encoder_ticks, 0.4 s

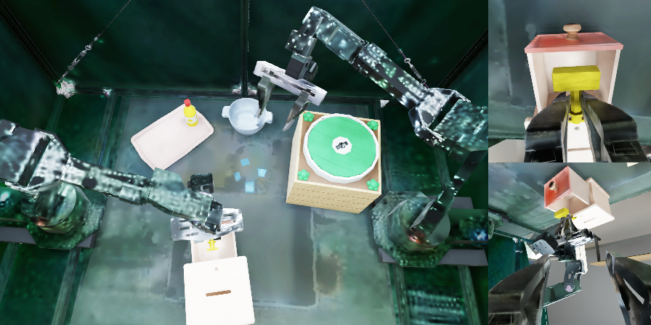R joints -41 13 -22 42 103 88, 147 -75 317, -57 31 -76, -49 -87 1, 59. L joints -8 15 2 0 72 -111, -71 55 138, 0 0 -100, 20 -98 0, 10. Camera -232 -27 927, 41 2 -91, 5 -100 1
1579,2195,1802,2521,3216,3049,59,1952,2216,2069,2044,2870,781,10

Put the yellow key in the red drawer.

1579,2195,1802,2521,3216,3049,60,1948,2237,2075,2040,2856,787,0
